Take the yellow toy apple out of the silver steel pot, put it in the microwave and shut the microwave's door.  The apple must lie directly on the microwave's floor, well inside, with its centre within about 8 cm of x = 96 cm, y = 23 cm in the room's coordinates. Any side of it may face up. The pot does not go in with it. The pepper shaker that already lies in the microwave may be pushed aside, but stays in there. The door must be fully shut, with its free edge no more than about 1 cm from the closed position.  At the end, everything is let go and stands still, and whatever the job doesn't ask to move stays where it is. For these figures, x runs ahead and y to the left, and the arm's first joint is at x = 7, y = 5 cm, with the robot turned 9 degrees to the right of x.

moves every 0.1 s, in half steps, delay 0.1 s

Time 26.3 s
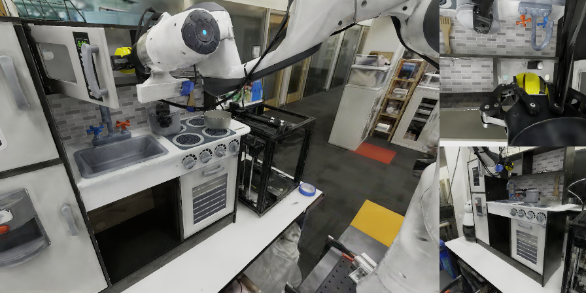C527 R431525412432526568429500429055e582494340

R489502519500502500490
R471508537
R449514554499504498490
R429522569499506498490
R427526563
R418530565
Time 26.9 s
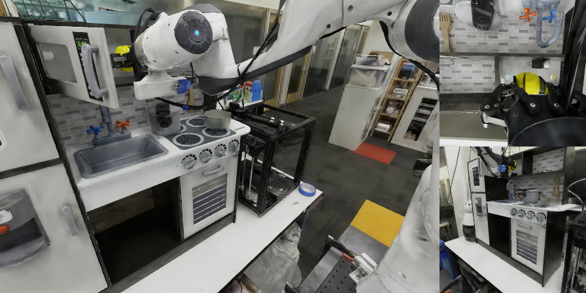C527 R427525420434525571427499432055e577497344

R417528566498502496490
R425522560
R427522556500502496490
R435522550
R441520543501502497490
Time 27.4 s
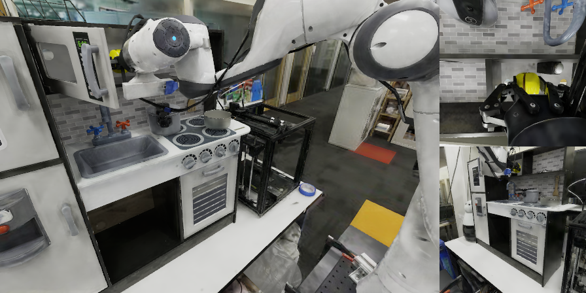C527 R417528430436526572425499434055e567505351

R446520536
R452518529
R461516520
R465520515
R470522511
